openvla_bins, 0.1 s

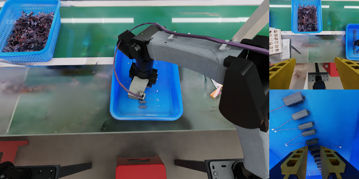R 32 -24 592, 0 42 91, -96 -27 13, 26. L -401 -88 288, -1 -9 100, 100 -4 1, 93. Camera 547, 1 -41 -91

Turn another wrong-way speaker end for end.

126 121 117 134 122 131 53 128 128 128 128 128 128 255
